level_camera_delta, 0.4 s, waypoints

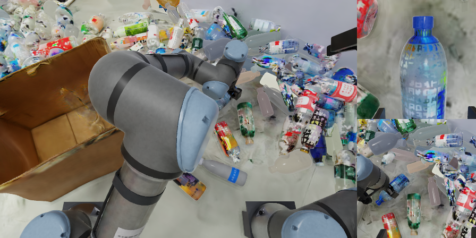R 362 341 298, 0 90 43, 100 0 2, 88. L 212 822 473, 8 99 8, -70 0 71, 88. Camera 937, 0 92 38, 100 0 0

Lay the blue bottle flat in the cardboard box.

L513588512500500500500
